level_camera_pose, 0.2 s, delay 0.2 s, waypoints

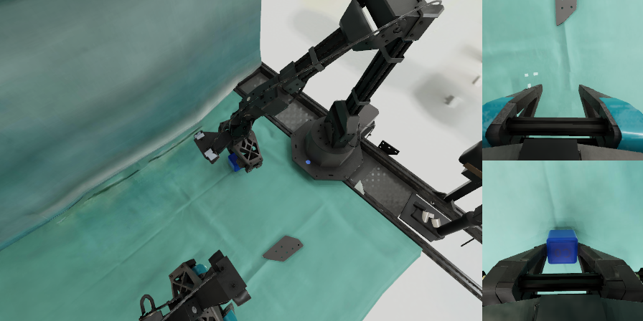R -14 667 351, -14 99 -9, -52 0 85, 41. L -43 609 11, 37 89 27, 59 0 -81, 56. Camera 689, 0 89 47, 100 0 0
R497667338486599491448500585041 L489652253537589527559500419056

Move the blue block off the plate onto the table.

R497668338486599491448500585029 L489652253537589528559501419056
